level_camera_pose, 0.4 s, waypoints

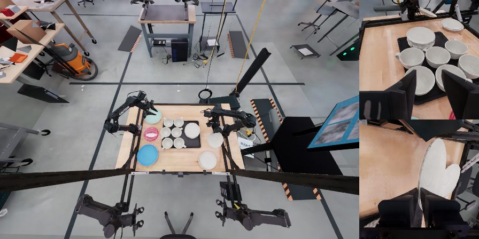R 329 921 282, 7 81 -58, 10 -59 -80, 3. L -218 814 432, 84 47 -27, -30 -2 -95, 32. Camera 1055, 0 91 41, 100 0 0
R582730321507581442510441420003 L446704358584547473470498405032

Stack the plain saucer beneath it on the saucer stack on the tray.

R559731334470567432477426437000 L446704358584547472470498405032
